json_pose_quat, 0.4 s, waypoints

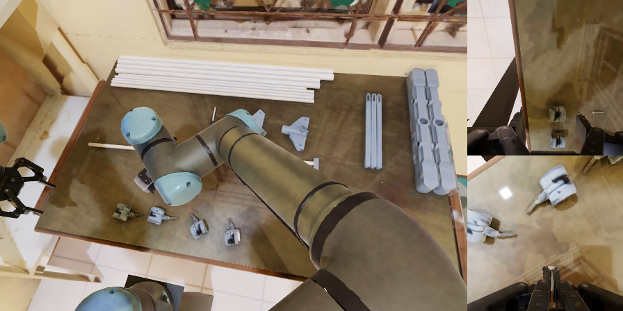R 343 249 72, 0 0 -100, 54 84 0, 5. L 215 562 171, 0 -42 -91, 100 -2 1, 65. Camera 102 -15 811, 42 17 -89, 19 -98 -9
{"right": {"position": [0.343, 0.249, 0.072], "rotation": [0.001, 0.279, 0.960, -0.001], "gripper": 0.005}, "left": {"position": [0.215, 0.562, 0.171], "rotation": [0.154, 0.698, 0.682, -0.153], "gripper": 0.065}}

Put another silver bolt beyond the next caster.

{"right": {"position": [0.350, 0.306, 0.030], "rotation": [0.001, 0.284, 0.959, -0.001], "gripper": 0.000}, "left": {"rotation": [0.154, 0.698, 0.682, -0.152], "gripper": 0.066}}
